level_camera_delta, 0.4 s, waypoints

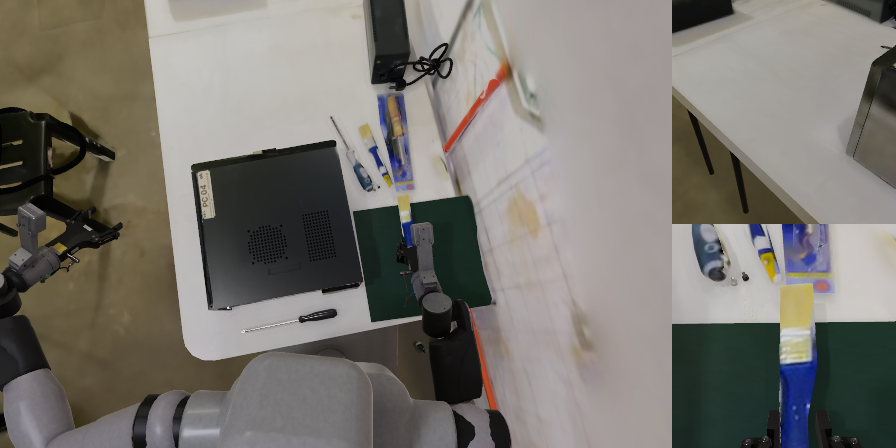R 185 1105 184, -8 71 70, 99 0 11, 24. L -539 1006 219, 43 59 68, 85 -2 -52, 70. Camera 1154, 0 98 20, 100 0 0

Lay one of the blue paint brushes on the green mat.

R498534486498500500513
